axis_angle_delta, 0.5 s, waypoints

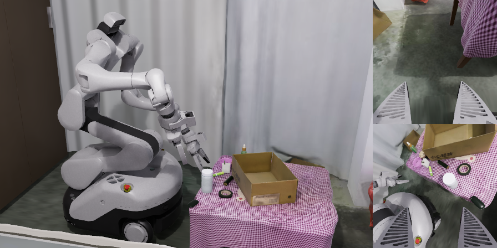R 468 -344 208, 7 49 -87, 47 -78 -41, 119. L 433 230 -143, 50 1 -86, -2 -100 -2, 119. Base. Camera 926 -1770 878, -28 90 -34, 96 29 0

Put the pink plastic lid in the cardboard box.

right position: 0.0 0.0 0.0
left position: 0.0 0.0 0.0
base: 2.4 0.5 0.6
